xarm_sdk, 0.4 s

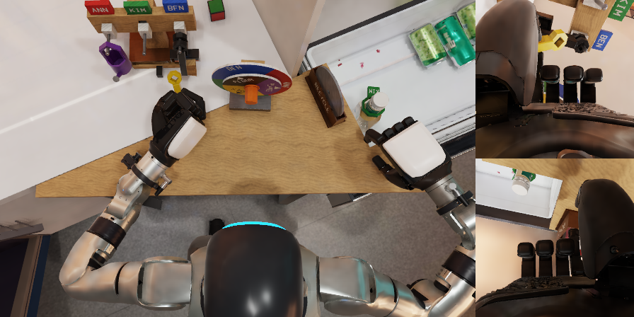R 244 -257 78, 16 57 -81, 73 48 49, 36, tips -65 74 187, -70 128 192, -56 85 122, -74 95 116, -93 101 109. L 369 151 85, 95 1 -31, -10 96 -27, 15, tips -24 -78 193, -25 -114 197, -29 -83 134, -49 -87 131, -70 -93 128. Camera 81 27 878, 18 0 -98, -1 -100 0
right.set_servo_cartesian([243.6, -257.4, 77.7, 148.9, -19.7, 134.8])
right.set_gripper_position(309)
right.move_thumb(-64.8, 74.2, 186.8)
right.move_index(-69.8, 128.1, 192.1)
right.move_middle(-55.9, 85.2, 121.9)
right.move_ring(-74.2, 94.6, 116.5)
right.move_little(-92.6, 101.3, 108.6)
left.set_servo_cartesian([368.7, 150.6, 84.5, -139.3, 66.0, -135.9])
left.set_gripper_position(127)
left.move_thumb(-24.0, -78.1, 192.7)
left.move_index(-25.3, -114.2, 197.2)
left.move_middle(-29.2, -83.2, 134.3)
left.move_ring(-49.1, -87.5, 130.7)
left.move_little(-70.0, -93.0, 128.3)

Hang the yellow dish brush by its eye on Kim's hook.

right.set_servo_cartesian([243.6, -257.4, 77.5, 149.0, -19.7, 134.8])
right.set_gripper_position(310)
right.move_thumb(-64.7, 74.7, 186.6)
right.move_index(-69.8, 127.6, 191.9)
left.set_servo_cartesian([378.1, 181.9, 118.5, -86.0, 73.5, -88.0])
left.set_gripper_position(0)
left.move_thumb(-24.0, -77.8, 192.8)
left.move_index(-25.3, -114.2, 197.3)
